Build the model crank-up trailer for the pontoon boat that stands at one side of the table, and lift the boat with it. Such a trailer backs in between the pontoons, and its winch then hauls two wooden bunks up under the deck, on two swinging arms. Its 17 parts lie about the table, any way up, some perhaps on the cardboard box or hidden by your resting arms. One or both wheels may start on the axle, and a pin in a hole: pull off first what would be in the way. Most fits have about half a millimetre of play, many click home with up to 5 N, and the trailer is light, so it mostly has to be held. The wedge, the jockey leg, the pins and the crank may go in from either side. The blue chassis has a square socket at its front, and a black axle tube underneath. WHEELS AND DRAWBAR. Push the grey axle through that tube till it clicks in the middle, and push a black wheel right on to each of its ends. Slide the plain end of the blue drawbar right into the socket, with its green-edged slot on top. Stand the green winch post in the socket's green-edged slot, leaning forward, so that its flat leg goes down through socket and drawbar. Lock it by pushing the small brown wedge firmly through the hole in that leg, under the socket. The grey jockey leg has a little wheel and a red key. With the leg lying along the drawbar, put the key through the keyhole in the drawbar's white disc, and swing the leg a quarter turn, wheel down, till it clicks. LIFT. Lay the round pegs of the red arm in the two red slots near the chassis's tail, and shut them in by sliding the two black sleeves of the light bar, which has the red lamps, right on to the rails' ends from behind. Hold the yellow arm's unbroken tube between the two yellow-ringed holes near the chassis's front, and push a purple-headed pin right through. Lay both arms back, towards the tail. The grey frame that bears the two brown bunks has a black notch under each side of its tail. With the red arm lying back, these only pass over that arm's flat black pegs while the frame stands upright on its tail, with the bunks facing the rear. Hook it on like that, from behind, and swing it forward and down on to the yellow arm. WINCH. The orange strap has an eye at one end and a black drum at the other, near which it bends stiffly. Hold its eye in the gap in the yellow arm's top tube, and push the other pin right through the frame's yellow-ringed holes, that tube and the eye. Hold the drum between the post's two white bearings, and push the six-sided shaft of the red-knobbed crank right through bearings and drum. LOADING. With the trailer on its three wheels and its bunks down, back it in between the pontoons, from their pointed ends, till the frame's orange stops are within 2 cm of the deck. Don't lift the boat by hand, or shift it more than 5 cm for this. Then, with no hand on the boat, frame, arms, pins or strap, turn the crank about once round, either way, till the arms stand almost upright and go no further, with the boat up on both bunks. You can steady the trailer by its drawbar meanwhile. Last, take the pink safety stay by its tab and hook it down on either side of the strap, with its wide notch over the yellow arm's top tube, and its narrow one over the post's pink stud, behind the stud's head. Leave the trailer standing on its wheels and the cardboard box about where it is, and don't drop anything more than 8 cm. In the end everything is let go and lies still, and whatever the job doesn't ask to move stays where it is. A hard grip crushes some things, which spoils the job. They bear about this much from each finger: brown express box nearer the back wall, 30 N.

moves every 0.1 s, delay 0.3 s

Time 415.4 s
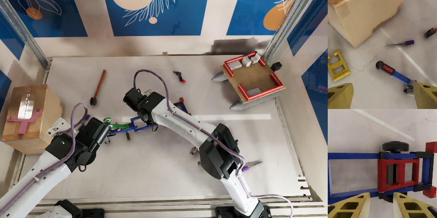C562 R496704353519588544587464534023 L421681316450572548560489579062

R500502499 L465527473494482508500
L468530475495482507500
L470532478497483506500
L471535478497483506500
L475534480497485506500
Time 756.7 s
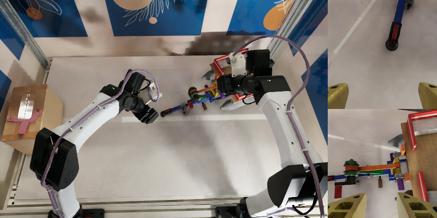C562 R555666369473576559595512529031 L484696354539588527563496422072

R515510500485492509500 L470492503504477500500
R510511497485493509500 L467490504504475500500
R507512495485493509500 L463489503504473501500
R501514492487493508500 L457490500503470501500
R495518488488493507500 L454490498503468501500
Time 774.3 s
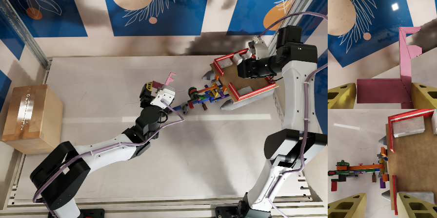C562 R570663377459580544591529531031 L497666364515503599590541485055

L527492503507502521490
L523493501506502518490
L520495501505503514490
L518496500504503511490
L517496500504503509490
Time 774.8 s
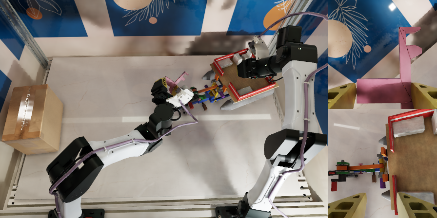C562 R570663377459580544591529531031 L506665367514501599573568489055

L518496499504503508490
L518496499504503507490
L518496499504503506490
L515496498504503504490
L512496498503503501490
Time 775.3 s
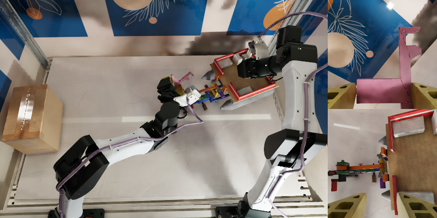C562 R570663377459580544591529531031 L510665368514501599560579491055

L509496497503504499490
L509495497503504497490
L509495497503504497490
L509495497503504497490
L508495497503504496490
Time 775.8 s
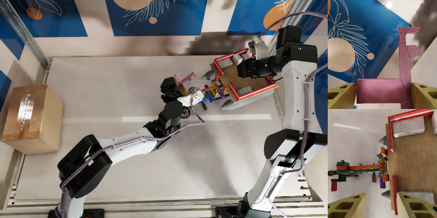C562 R570663377459580544591529531031 L512665369513501599555583492055

L507494498503503496490
L505493499503503496490
L504494499502502497490
L503496499501502498490
L502498500
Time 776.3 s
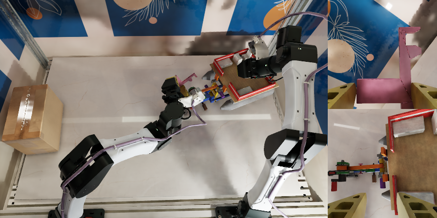C562 R570663377459580544591529531031 L513665368514500599555583492055

hold
hold
L510500503501499508490
L519499505503499515490
L528501507504499523490
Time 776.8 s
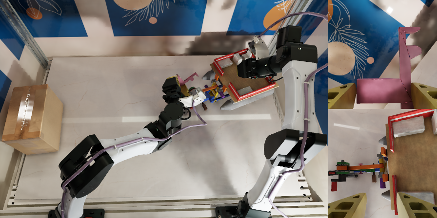C562 R570663377459580544591529531031 L514664368516499599556582492055

L530506507503498528490
L532509509502496531490
L533512510501495533490
L535515511501494532490
L535518512500494531490
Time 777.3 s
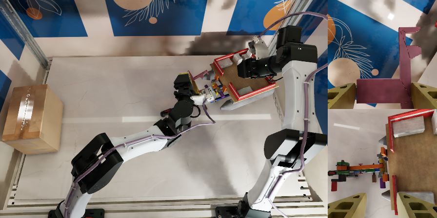C562 R570663377459580544591529531031 L525661370519494598544590497055

L530520512498494528490
L524522510497494524490
L519523509496494519490
L515523508496495516490
L512523507495495514490
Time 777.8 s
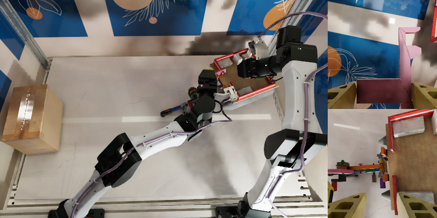C562 R570663377459580544591529531031 L543660374520492598519598504055

L507523505495495513490
L502524504495495511490
L498525502496496509490
L496526503496496508490
L496526503496496507490
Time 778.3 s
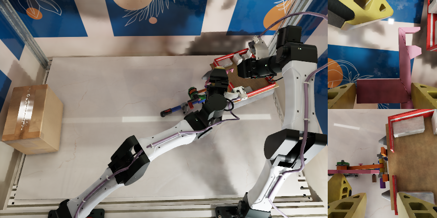C562 R570663377459580544591529531031 L550662376520493598510599505055

L496529502496496507490
L496531503496496506490
L496528502496496506490
L495525502497496506490
L495523502497496505490
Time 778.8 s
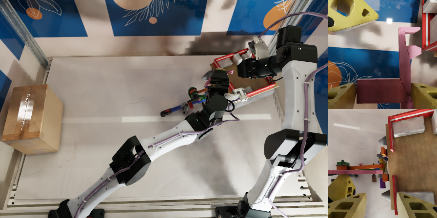C562 R570663377459580544591529531031 L551664377520494598507600505055

L495521502497496505490
L495521502497496505490
L495521502497496505490
L495519501497496505490
L497514501498497504490
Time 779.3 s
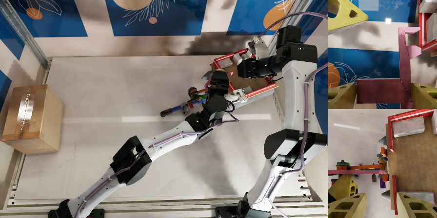C562 R570663377459580544591529531031 L551666377519495598506600504055

L498507500
hold
hold
hold
hold
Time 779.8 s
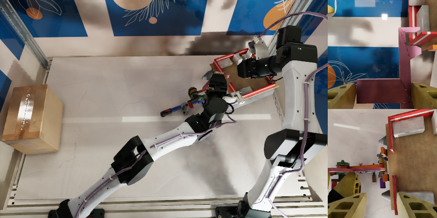C562 R570663377459580544591529531031 L550671377516497599502600502055

L499505499
L498512499499499500490
L497516499
L497513500500499497490
L497513500501499496490
L497511501502499495490
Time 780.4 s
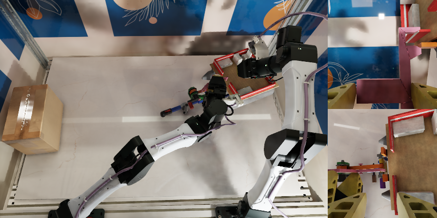C562 R570663377459580544591529531031 L549675377515500599499600500055

L497507501502499494490
L496506501502499494490
L494504502502500494490
L494502502502500494490
L494501503502500494490
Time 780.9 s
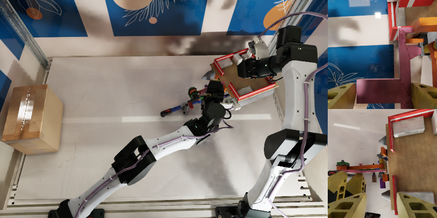C562 R570663377459580544591529531031 L548682376515502599497600499055

L496495504503500493490
L496493505503500492490
L497493505503500493490
L496494505503500494490
L497495504502500494490
